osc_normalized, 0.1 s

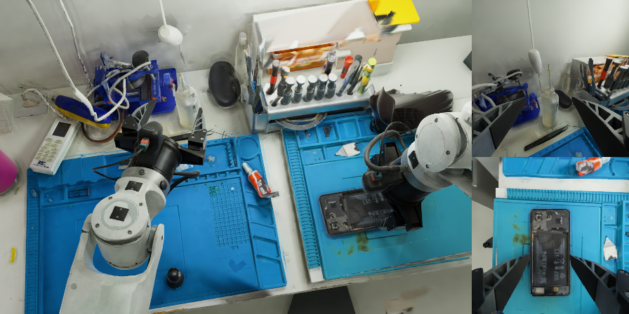R 299 -283 55, 0 20 -98, 100 -2 0, 69. L 503 44 133, 88 -39 -27, -40 -92 0, 79. Camera 95 13 851, 39 -7 -92, -18 -98 0

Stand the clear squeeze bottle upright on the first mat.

[0.000, 0.000, 0.000, 0.000, 0.000, 0.000, -0.76, 0.046, -0.019, -0.018, 0.000, 0.000, 0.000, -0.16]
